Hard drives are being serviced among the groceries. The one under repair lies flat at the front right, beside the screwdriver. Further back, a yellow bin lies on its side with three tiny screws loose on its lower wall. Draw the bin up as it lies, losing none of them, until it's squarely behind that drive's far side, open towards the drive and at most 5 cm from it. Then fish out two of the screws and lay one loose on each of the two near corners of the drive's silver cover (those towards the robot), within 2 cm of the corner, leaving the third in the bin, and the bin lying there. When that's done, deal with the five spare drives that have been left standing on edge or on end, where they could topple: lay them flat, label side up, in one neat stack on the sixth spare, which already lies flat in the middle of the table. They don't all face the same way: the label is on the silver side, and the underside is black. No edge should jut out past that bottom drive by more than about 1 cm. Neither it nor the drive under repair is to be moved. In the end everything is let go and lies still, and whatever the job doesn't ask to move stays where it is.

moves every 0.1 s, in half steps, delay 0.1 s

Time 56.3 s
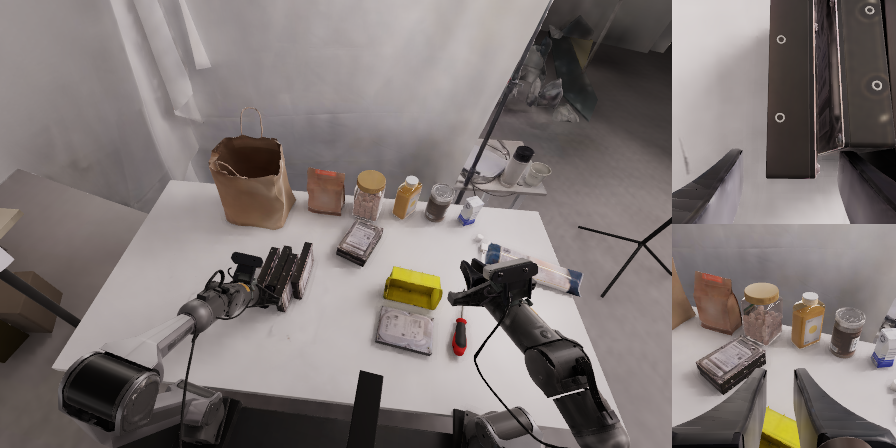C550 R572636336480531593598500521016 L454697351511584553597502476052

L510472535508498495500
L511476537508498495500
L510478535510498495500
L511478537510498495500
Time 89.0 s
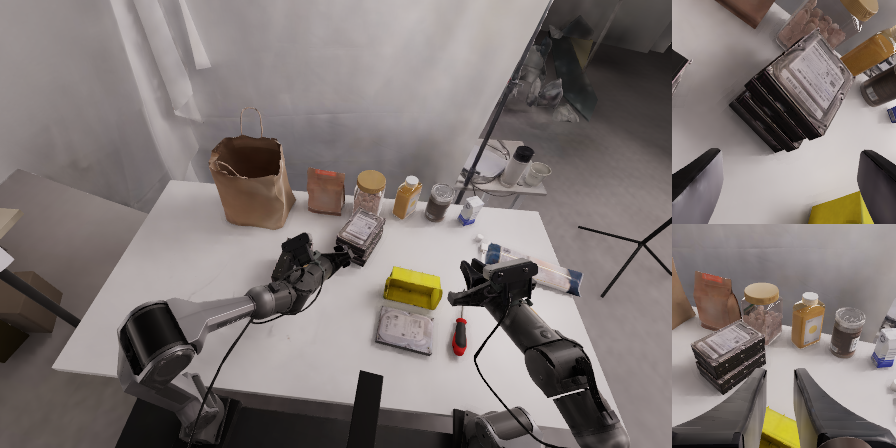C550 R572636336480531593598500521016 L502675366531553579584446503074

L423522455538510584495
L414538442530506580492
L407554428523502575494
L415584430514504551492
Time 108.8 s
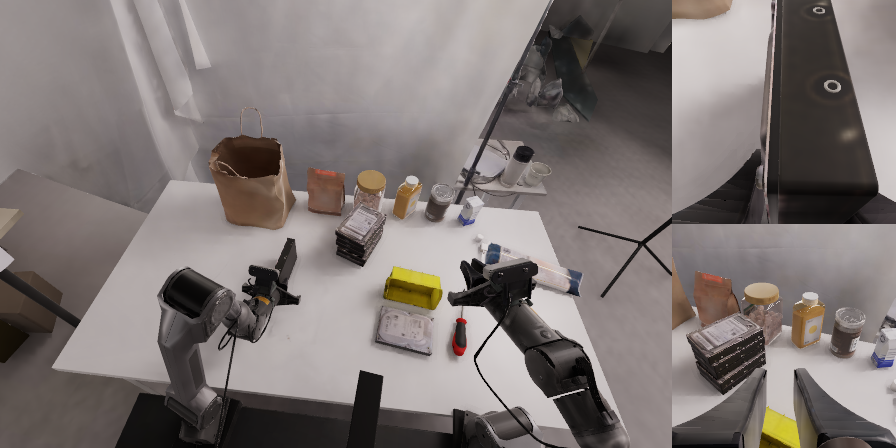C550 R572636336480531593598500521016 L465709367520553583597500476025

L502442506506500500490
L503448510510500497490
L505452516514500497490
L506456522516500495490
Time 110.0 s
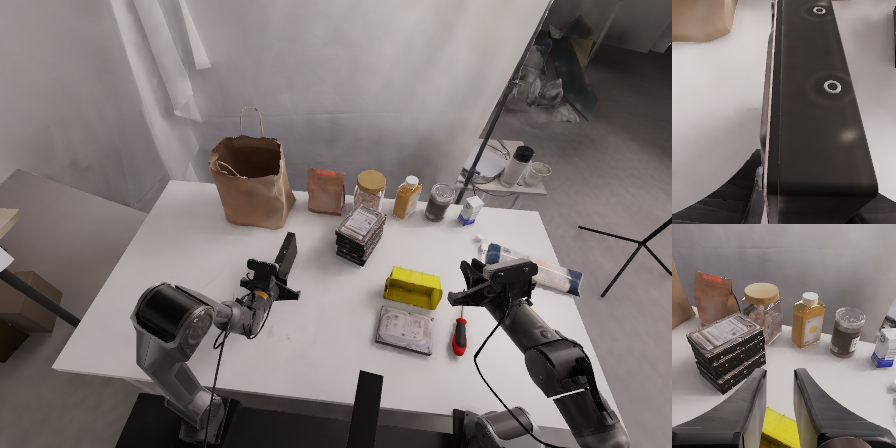C550 R572636336480531593598500521016 L466701367521552583597500475025

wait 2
L517490509496510502490
L533480520490520505490
L552462532481532515490
L565452538474542524490
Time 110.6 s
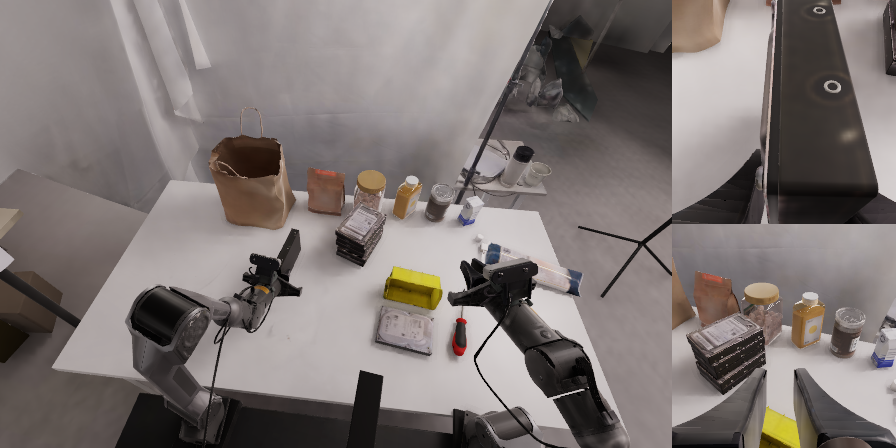C550 R572636336480531593598500521016 L469699370526553581595501469025

L557446538475536542490
L542458529477528548490
L519470521485512545490
L520462527496502552490
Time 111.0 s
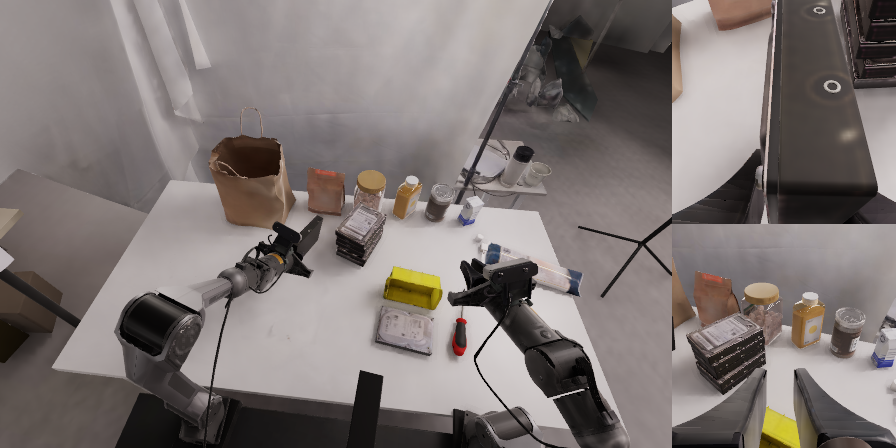C550 R572636336480531593598500521016 L479689379530566569586514450025

L519448543509496566490
L526432554523498575490
L530424556531500576490
L537430548531506576490
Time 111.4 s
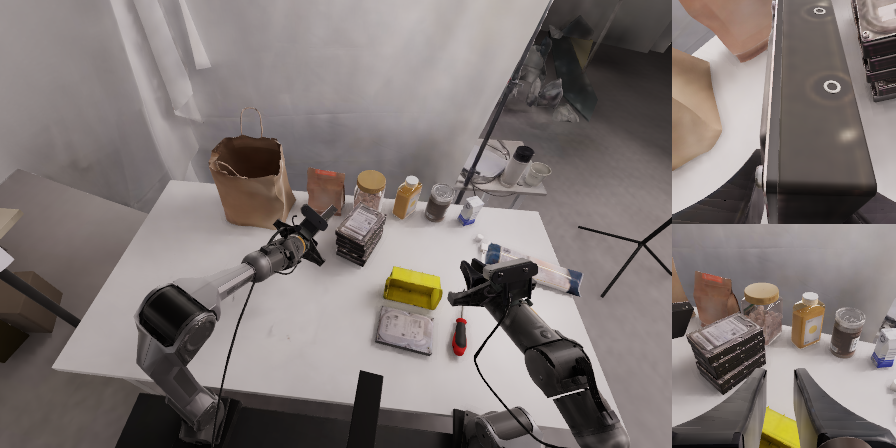C550 R572636336480531593598500521016 L486679386511568573572545448025

L541434543529510576490
L545438539527514578490
L549438537526516580490
L557442534522520581490
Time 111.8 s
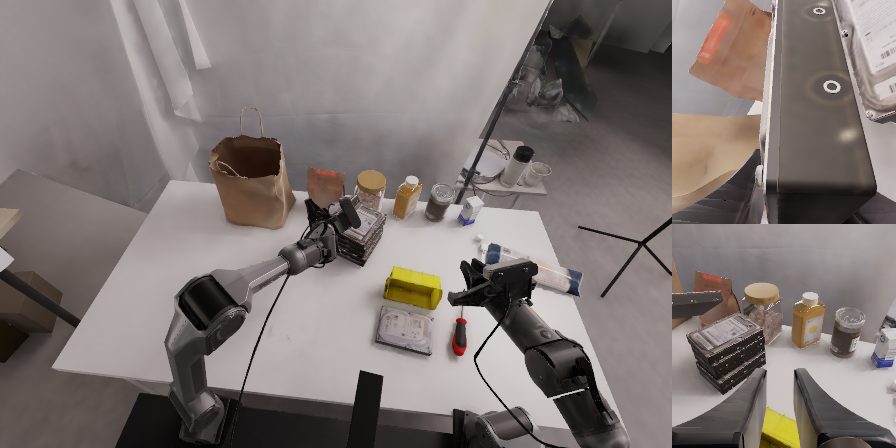C550 R572636336480531593598500521016 L498668395498556583541576450025

L560446532520522579490
L560456530513522575490
L558466530509520572490
L534490522504510556490
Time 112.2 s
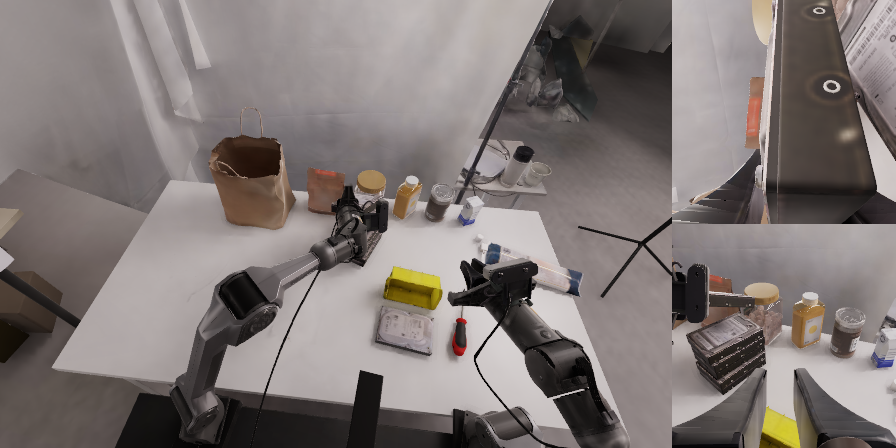C550 R572636336480531593598500521016 L516661402498545589491589455025

L511514511501500540490
L488524503500490522490
L478520498501486512490
L472506496502486506490
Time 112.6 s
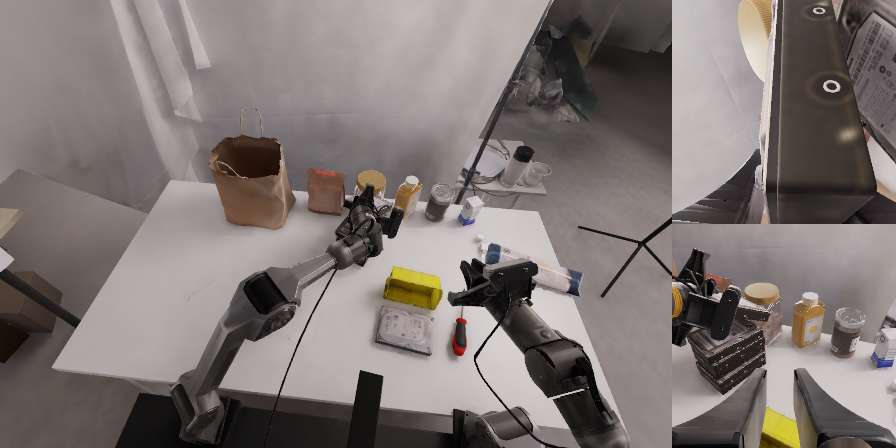C550 R572636336480531593598500521016 L521665404497545589476586455025

L474492496504486504490
L474488496504486504490
L476484496504488504490
L476486496504488504490
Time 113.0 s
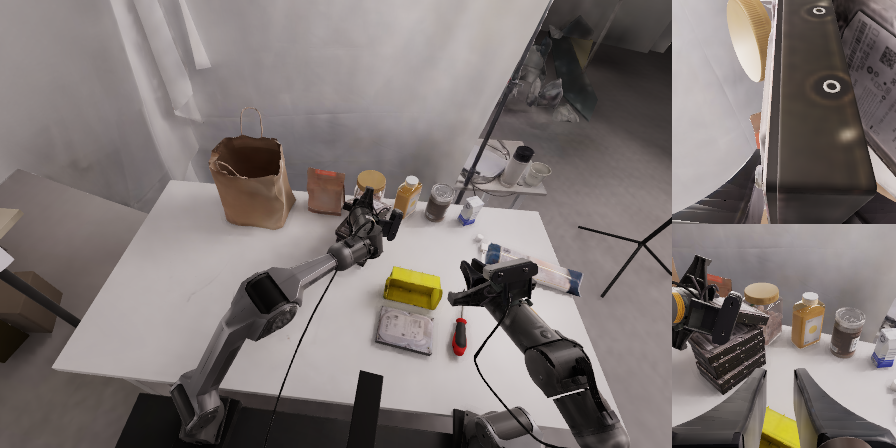C550 R572636336480531593598500521016 L520667404496546589475586455025

L476486496504488504490
L478486496504488504490
L480490495502490502490
L486492497500494502490
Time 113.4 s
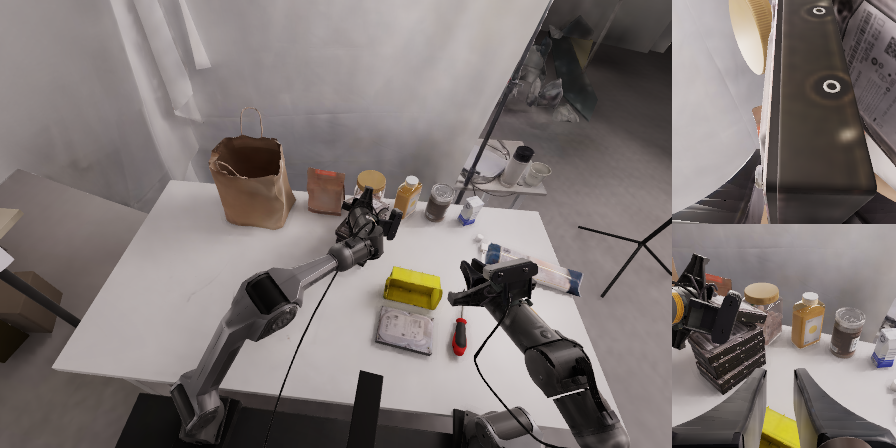C550 R572636336480531593598500521016 L519666404492544589475586455025

L494494498
hold
hold
hold
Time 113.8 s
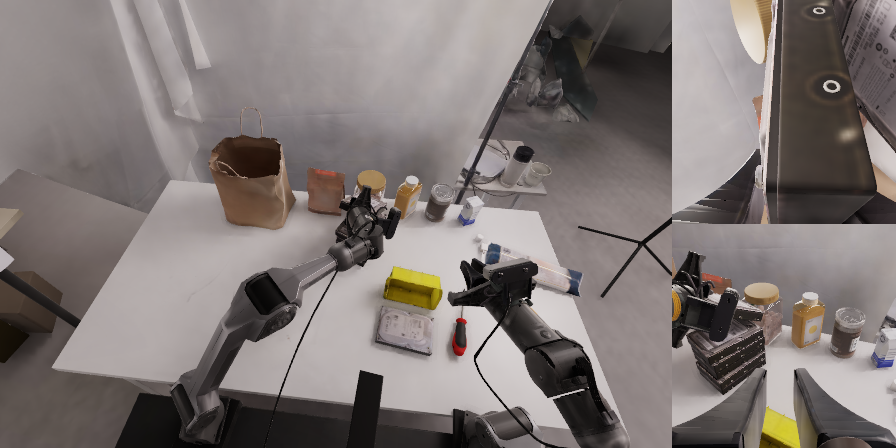C550 R572636336480531593598500521016 L518665404490544589476586455025

hold
L502506498502500498490
L506510496
L506516496
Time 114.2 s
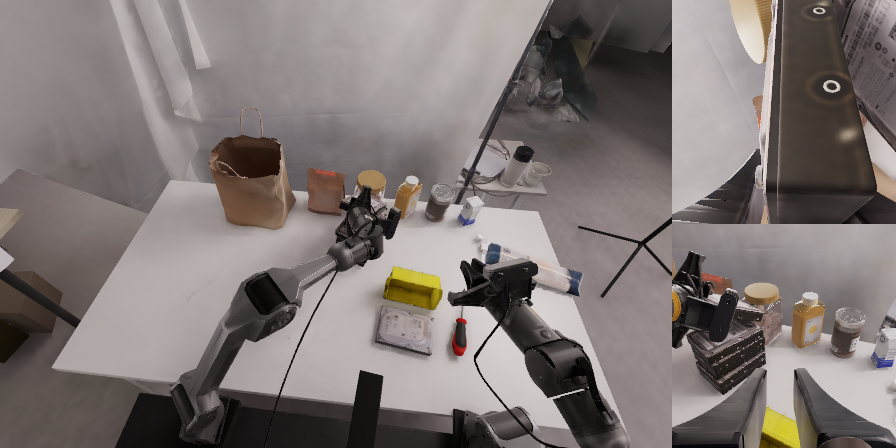C550 R572636336480531593598500521016 L518665403490544589476586455025

L504520498
L502522498500500500509
L500520500
L498524494496500504515
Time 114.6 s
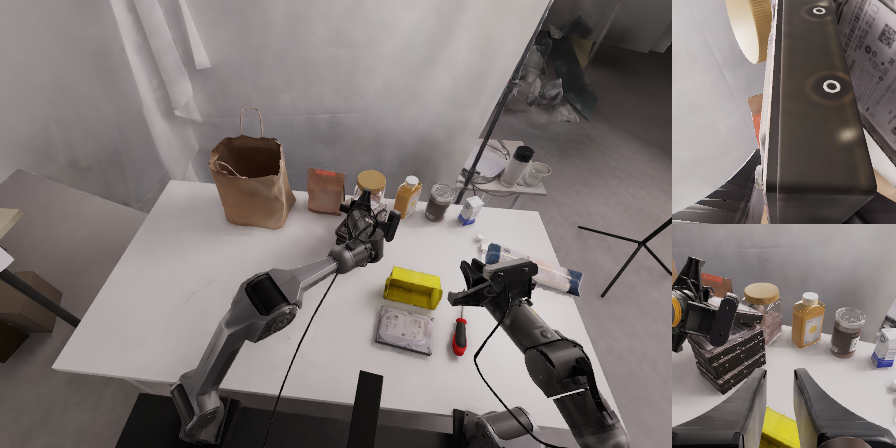C550 R572636336480531593598500521016 L517667403490543590477586456026

L495530488494500506515
L493526480494500506523
L490526477494500506516
L490526475494502506522
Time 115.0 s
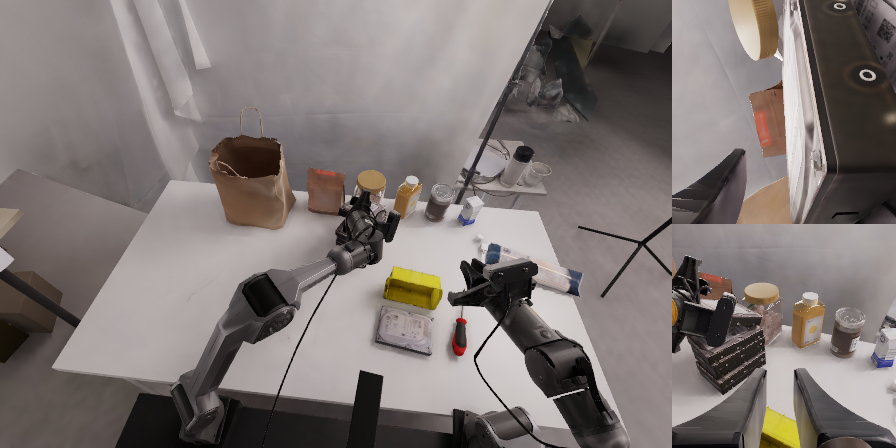C550 R572636336480531593598500521016 L517666401490543590477587456052

L488526475494500506515
L491532481494500506520
L493538486492500507514
L496546494492500507516
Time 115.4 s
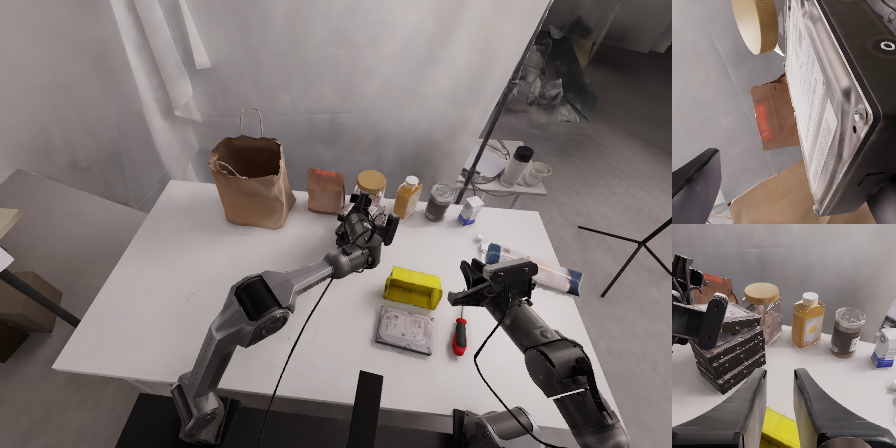C550 R572636336480531593598500521016 L516665398491542590477587457080

L498550498492500507511
L502552504492500507510
L505556510493502509505
L507544514496502506500
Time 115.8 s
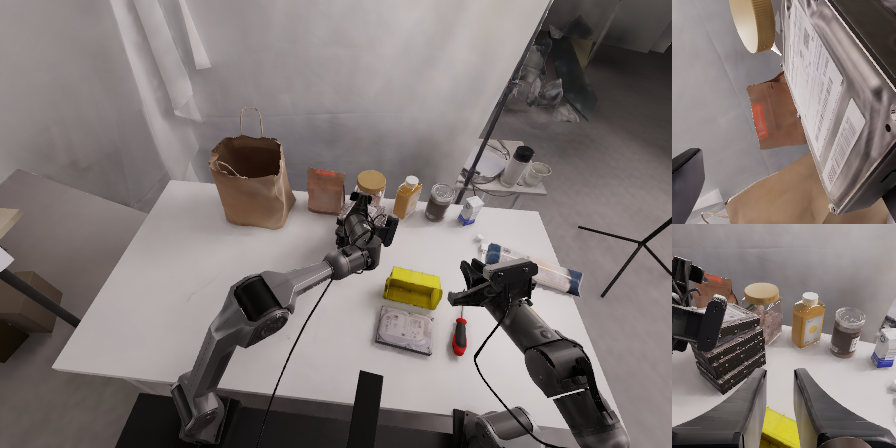C550 R572636336480531593598500521016 L516665398490542590478587457097

L507530516498500502500
L507528514
L505530510
L503538508494502504500
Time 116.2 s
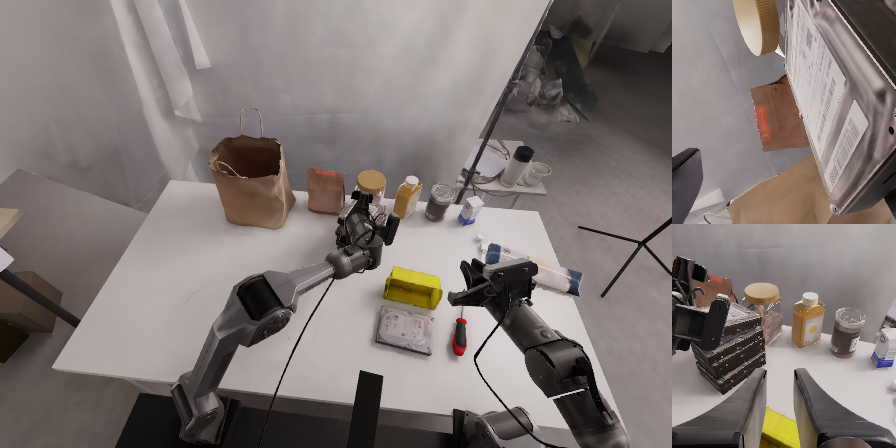C550 R572636336480531593598500521016 L516665399490541591479588458098

L502542506494502504500
L502542506494502504500
L502542506494502504500
L502538504494502504500
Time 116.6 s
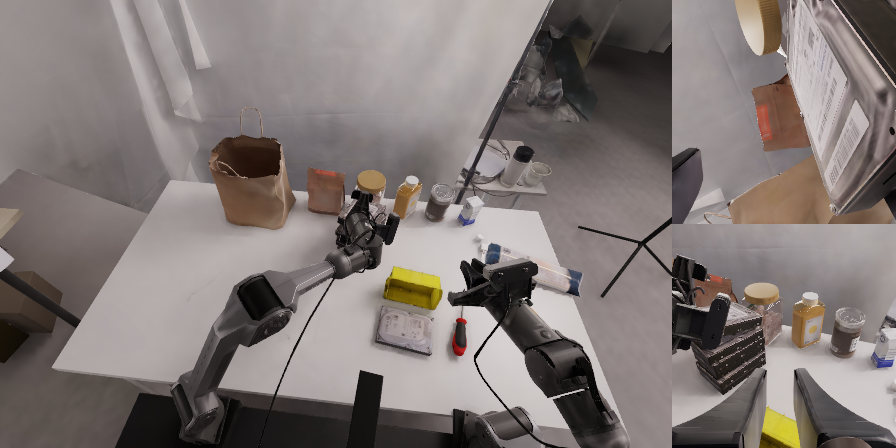C550 R572636336480531593598500521016 L516665399490541591479588458098

L502530502494502504500
L502516500
L500504498
hold
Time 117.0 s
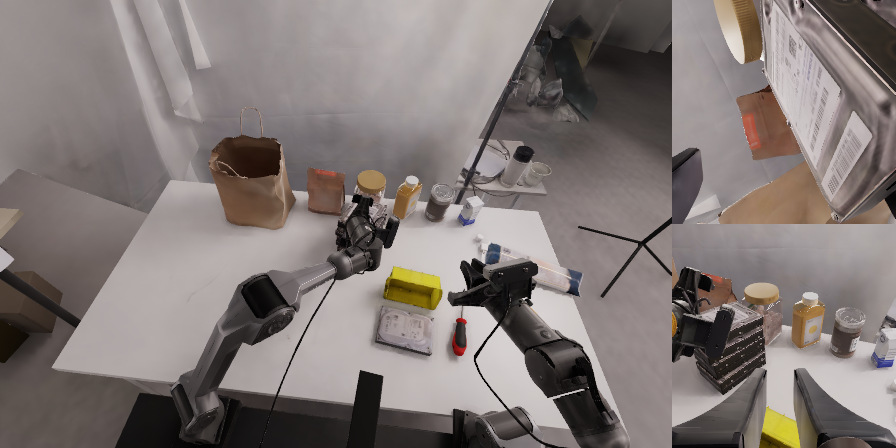C550 R572636336480531593598500521016 L517670400490543590477587456098

hold
L495500492
L491502487
L484502475
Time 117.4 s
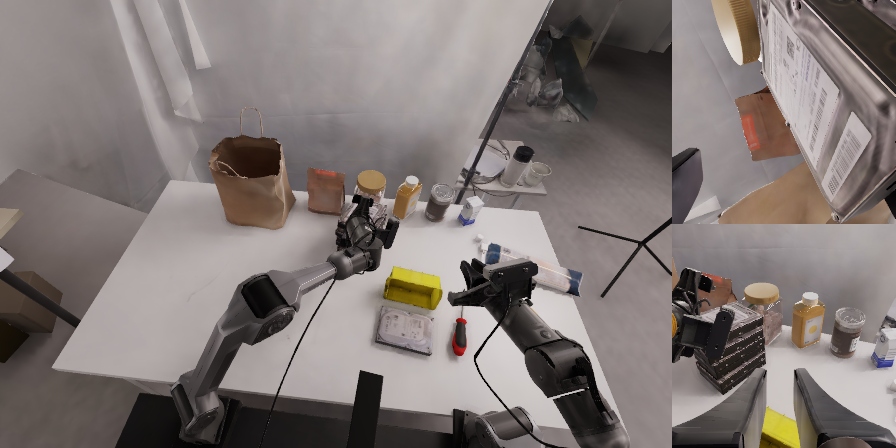C550 R572636336480531593598500521016 L517671400491543590476586456098

L478496465
L465492458
L455490455
L431486455
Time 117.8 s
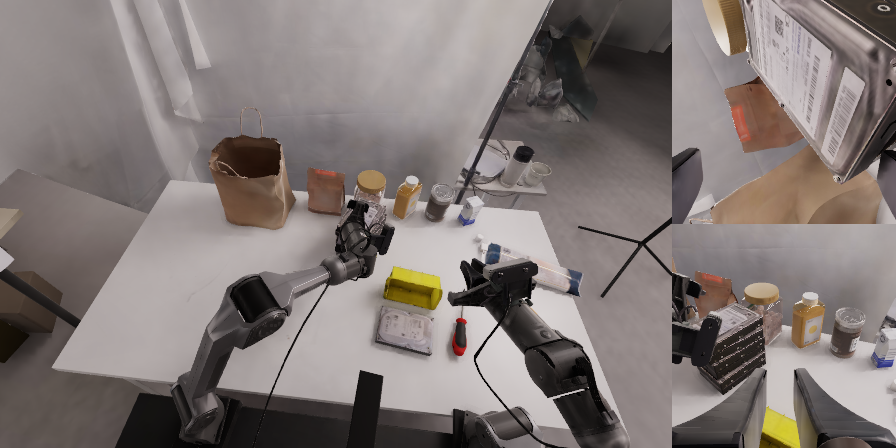C550 R572636336480531593598500521016 L513670395491544590476586456098

L412494452
L400500451
L393500453
L391498457
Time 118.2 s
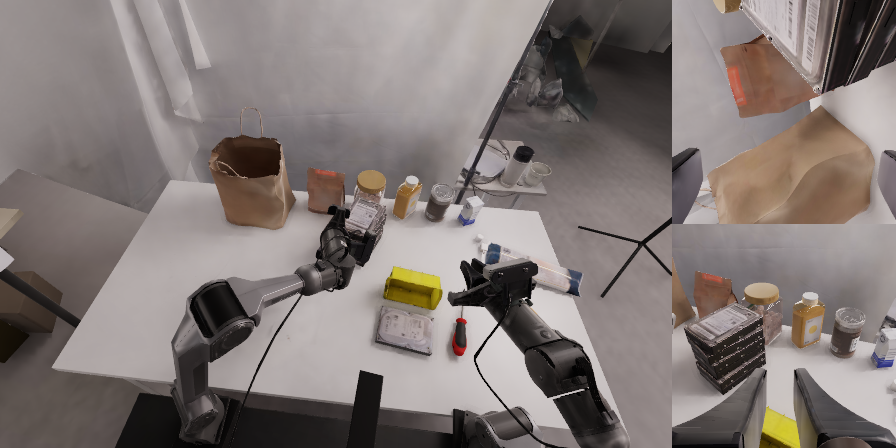C550 R572636336480531593598500521016 L499667386492543590476587457098

L395498457
L422502467
L444504476
L469508488
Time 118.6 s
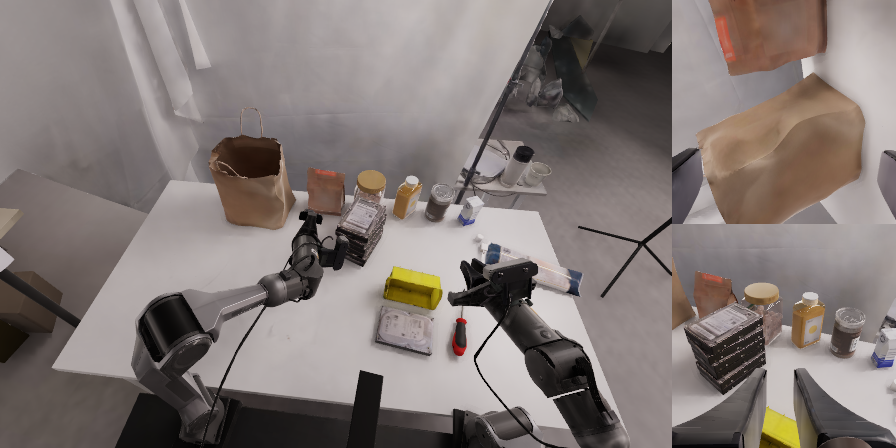C550 R572636336480531593598500521016 L484665380492542590477587457098

L483510493
L492510497
L492510497
L492510497
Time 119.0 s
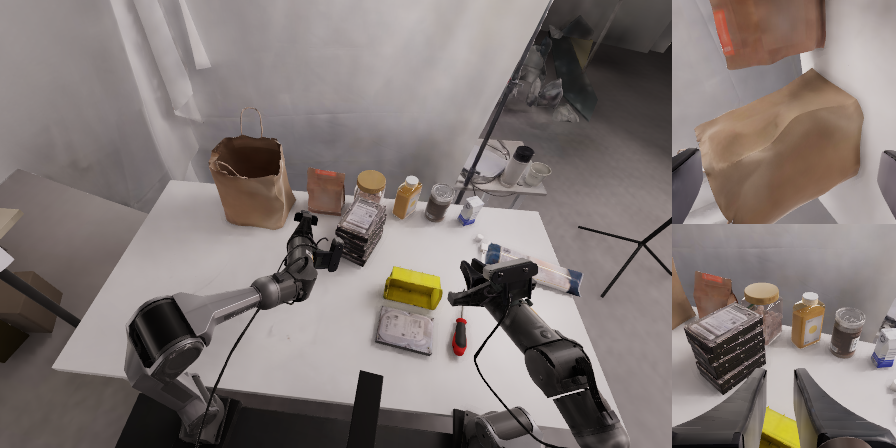C550 R572636336480531593598500521016 L482665379493542590477587457098

L492510497
L494508498
L496504498
L496502498
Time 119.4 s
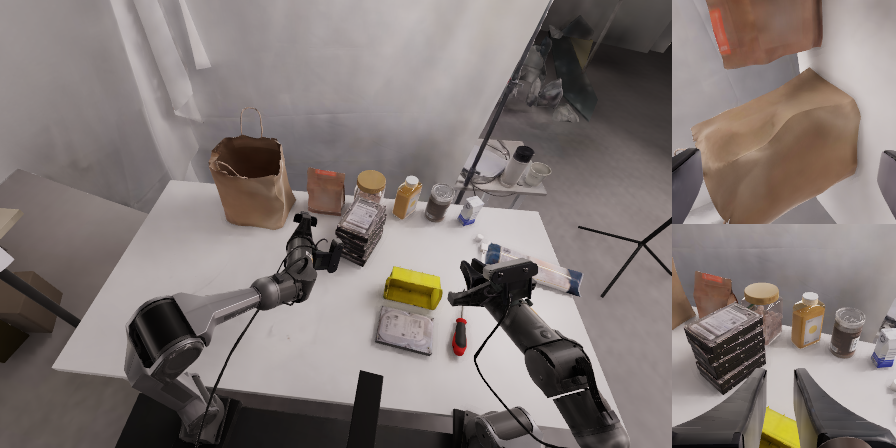C550 R572636336480531593598500521016 L482666379492543590477587457098

L496502500
L496502500
hold
hold
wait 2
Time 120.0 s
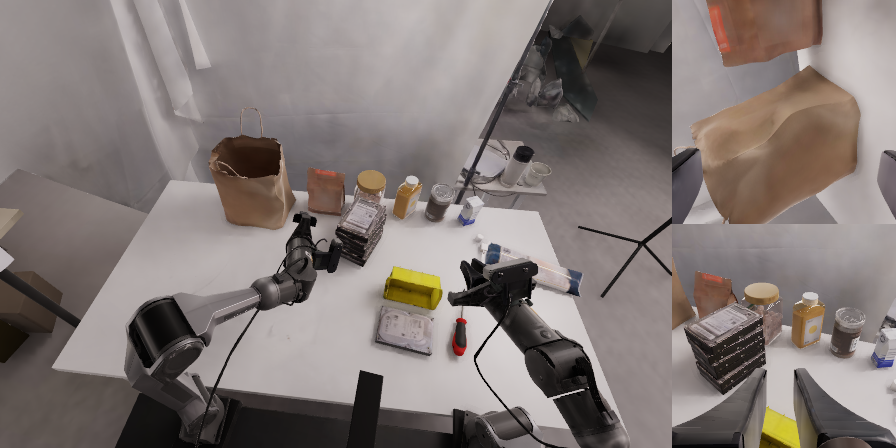C550 R572636336480531593598500521016 L481666379492543590477587457098

hold
hold
hold
hold
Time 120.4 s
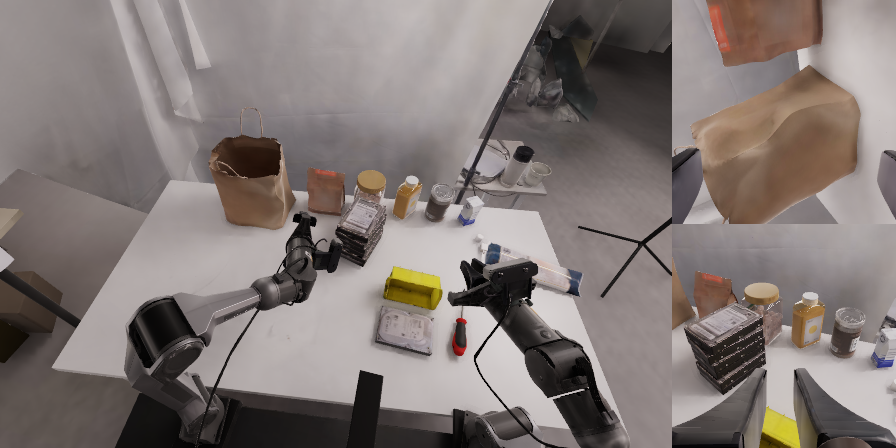C550 R572636336480531593598500521016 L481666379491543590477587457098

hold
hold
hold
hold
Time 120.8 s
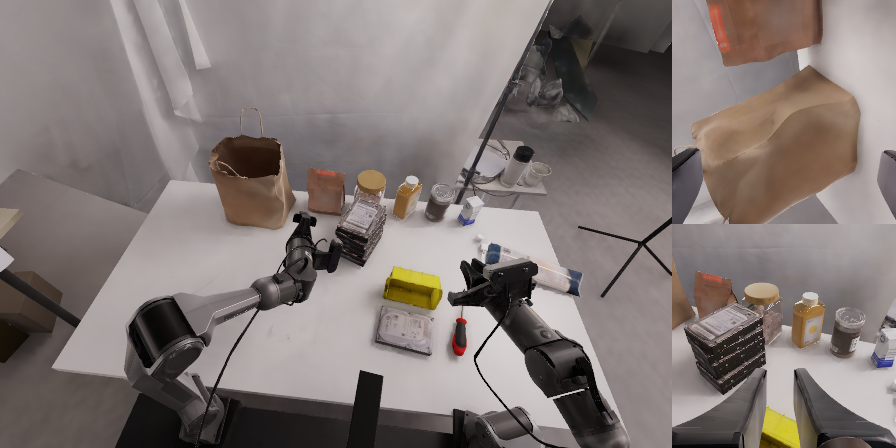C550 R572636336480531593598500521016 L481666379491543590477587457098

hold
hold
hold
hold
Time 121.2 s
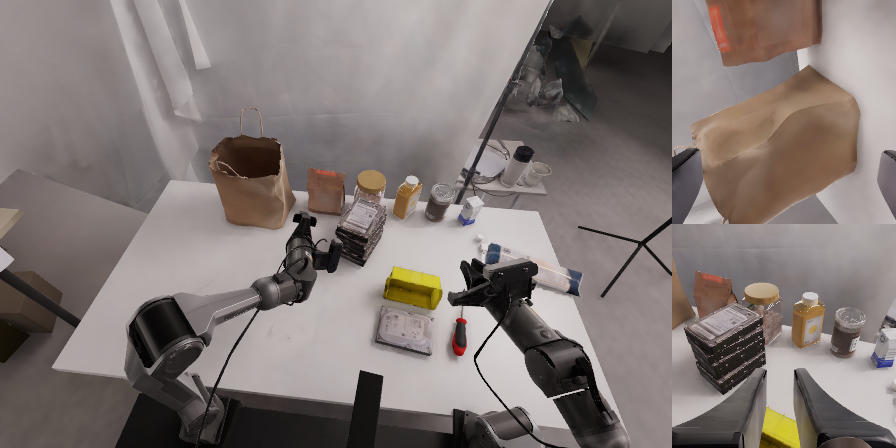C550 R572636336480531593598500521016 L481666379491543590477587457098

done
